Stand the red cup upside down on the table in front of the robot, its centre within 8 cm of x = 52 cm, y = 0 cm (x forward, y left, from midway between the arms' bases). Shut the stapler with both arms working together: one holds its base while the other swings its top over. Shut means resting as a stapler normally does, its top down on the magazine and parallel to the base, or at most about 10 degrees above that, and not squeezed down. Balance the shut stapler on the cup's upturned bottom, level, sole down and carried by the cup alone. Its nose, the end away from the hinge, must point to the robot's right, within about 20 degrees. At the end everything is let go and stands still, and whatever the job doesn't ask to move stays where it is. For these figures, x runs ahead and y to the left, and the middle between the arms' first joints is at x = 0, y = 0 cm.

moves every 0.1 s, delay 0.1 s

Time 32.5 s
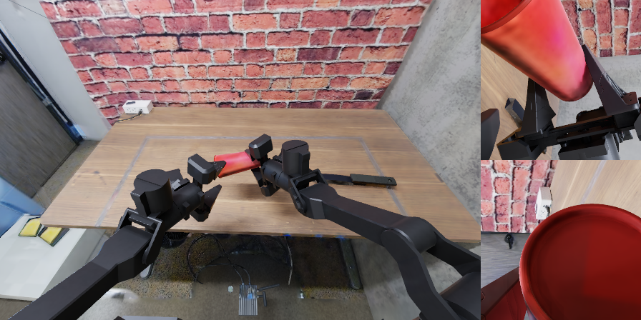C546 R505609359444530577528594483054 L489601334561519577520402508086

R494504513503498490500 L492498495508499513500
R493504513503497490500 L492498495509500513500
R494505513503497489500 L492497494509500512500
R494505512503497489500 L492497495509500513500
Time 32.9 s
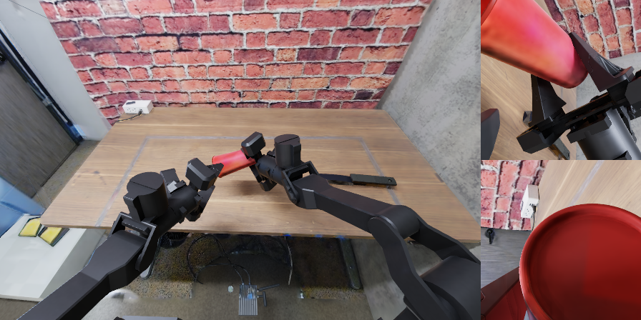C546 R503612364445535576541590487054 L486600333557520580536407498086

R497502508502499493500 L496499497505500508500
R497503508502498493500 L495499497505500508500
R496504510503497490500 L494498496507500510500
R495506512504497487500 L492497495508500512500
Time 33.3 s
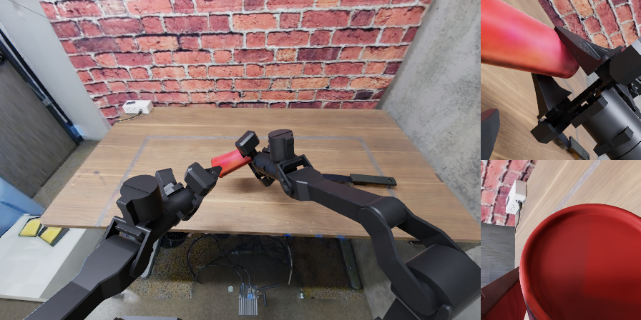C546 R501613368446540575551585491054 L484599331555520581547412489086

R495506513504497487500 L492497495509500513500
R495506513504497487500 L492497496509500513500
R496506512504496486500 L492498496509500513500
R497503507503497491500 L495499498505500508500
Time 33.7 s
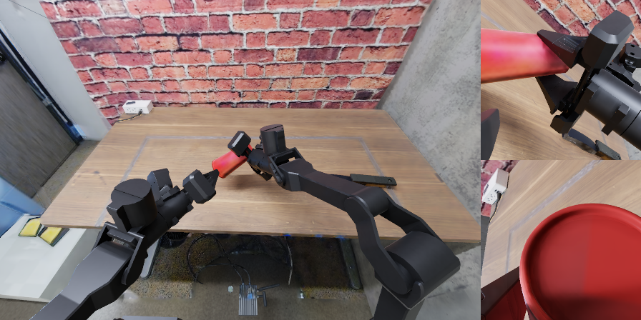C546 R499616373450545574566575499054 L480598330552519583562424479086

R498504508503498491500 L495499498505500508500
R497506510503497488500 L493497497507500510500
R496506512505496483500 L492497496508500512500
R497508512505495482500 L492497496509500513500
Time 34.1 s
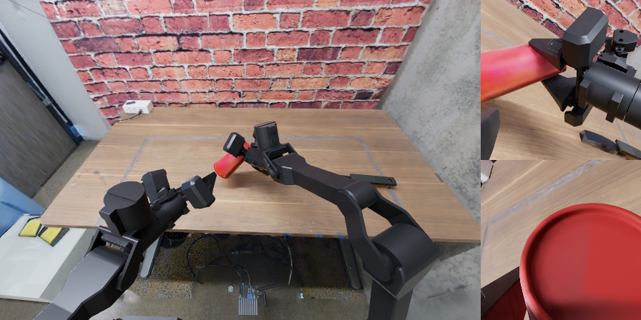C546 R498619376454550574577563505054 L478597329550518585571435472086

R497508512505495482500 L492498497509499513500
R498508512505495482500 L492497497509499513500
R498507510505495481500 L492496497509500513500
R498508509505495481500 L492498498508500513500
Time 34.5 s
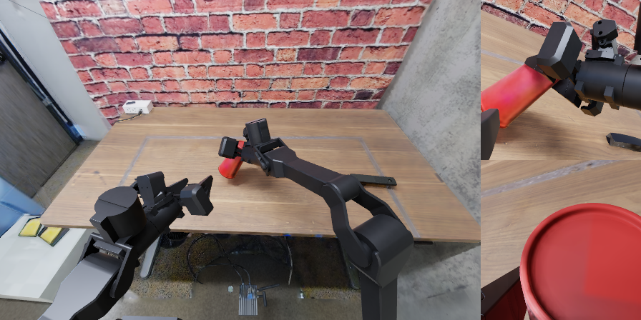C546 R497623381461556574590541516054 L474596328547516587581452466086

R499507508505495481500 L492498498508500513500
R500508508506495481500 L492497498508500512500
R500508506505495482500 L492496498509500513500
R500508505505495483500 L492497498509500513500
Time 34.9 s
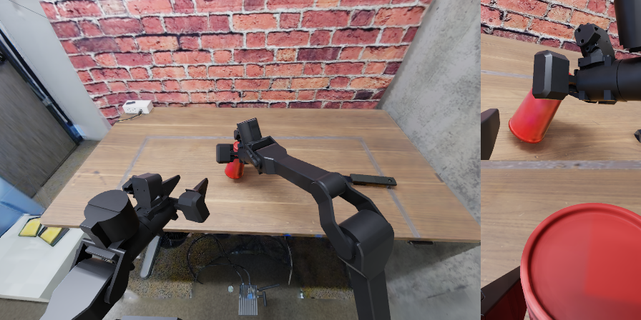C546 R496626384471559575596515525054 L470595327544514589587471461086

R501508504504497487500 L493496498509500512500
R501510503503498491500 L493497498508500512500
R500510502501499496500 L494498499506500510500
R500509501 L495498499505500508500
